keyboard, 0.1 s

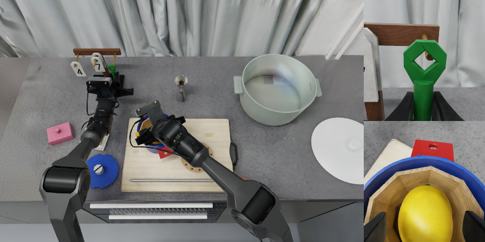R -91 758 391, -27 83 49, 87 0 49, 68. L -254 746 605, 7 8 99, 100 0 -7, 14. Camera 870, -1 87 48, 100 1 0

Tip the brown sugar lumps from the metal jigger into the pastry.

R> d2 r14 w10 i2 q1 j2 x1 L> x7
